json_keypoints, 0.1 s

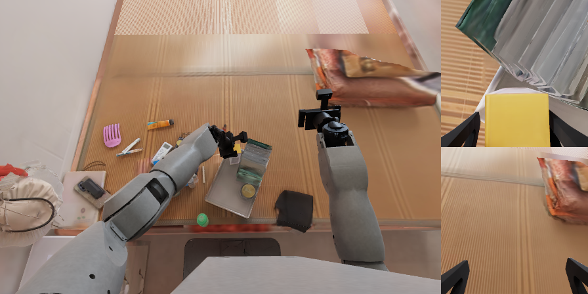R 610 -289 390, 81 -9 -58, 0 -99 15, 89. L 563 -4 137, 6 -49 -87, -99 -13 1, 61. Base. Camera 161 61 1077, 40 0 -91, -1 -100 0
{"right": {"points": [513.2, -278.6, 459.3, 610.3, -235.3, 381.2, 610.4, -343.5, 398.0]}, "left": {"points": [555.9, 54.8, 241.2, 523.0, -9.9, 137.3, 603.5, 1.0, 136.8]}, "base": [0.0, 0.0, 0.000]}

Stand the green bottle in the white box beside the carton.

{"right": {"points": [513.3, -278.6, 459.4, 610.3, -235.1, 381.3, 610.4, -343.4, 397.8]}, "left": {"points": [559.0, 46.3, 261.0, 526.0, -18.9, 157.3, 607.6, -8.8, 157.6]}, "base": [0.0, 0.0, -0.001]}
